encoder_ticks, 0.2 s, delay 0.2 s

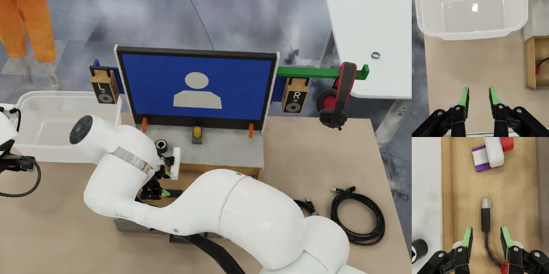R joints 39 46 21 -60 -34 87 155, 506 73 94, 13 -42 -90, -99 4 -16, 41. L joints -47 -47 35 -142 37 121 -25, 455 390 261, 39 -1 -92, -4 -100 -1, 31. Camera 24 -54 1009, 58 2 -82, 3 -100 0
2489,2573,2289,1361,1663,3036,3815,41,1513,1516,2452,432,2465,3425,1760,31

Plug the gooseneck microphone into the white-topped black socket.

2537,2602,2229,1410,1695,3031,3801,41,1513,1516,2452,432,2465,3425,1760,30
